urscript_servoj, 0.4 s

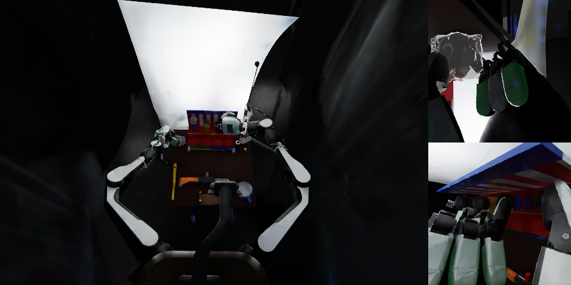R joints -7 -77 107 -101 59 -44, 626 -106 193, 38 5 -92, 9 -100 -1, 43, tips 45 105 70, 47 39 75, 21 76 6, 35 74 -11, 48 72 -25. L joints 30 -77 99 81 19 -76, 605 183 30, 26 -83 -49, 89 40 -21, 26, tips 31 -96 72, 31 -43 75, 20 -73 13, 36 -71 1, 49 -73 -16. Camera -101 -20 1123, 54 0 -84, 0 -100 1
servoj([-0.1198, -1.3525, 1.8591, -1.7560, 1.0231, -0.7683]) # right
rq_move(140) # right
set_thumb([0.045, 0.105, 0.070]) # right
set_index([0.047, 0.039, 0.075]) # right
set_middle([0.021, 0.076, 0.006]) # right
set_ring([0.035, 0.074, -0.011]) # right
set_little([0.048, 0.072, -0.025]) # right
servoj([0.5174, -1.3503, 1.7261, 1.4149, 0.3282, -1.3307]) # left
rq_move(185) # left
set_thumb([0.031, -0.096, 0.072]) # left
set_index([0.031, -0.043, 0.075]) # left
set_middle([0.020, -0.073, 0.013]) # left
set_ring([0.036, -0.071, 0.001]) # left
set_little([0.049, -0.073, -0.016]) # left

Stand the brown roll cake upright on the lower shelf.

rq_move(121) # right
servoj([0.3711, -1.1966, 1.4566, 1.2237, 0.4767, -1.1197]) # left
rq_move(255) # left
set_thumb([0.031, -0.097, 0.073]) # left
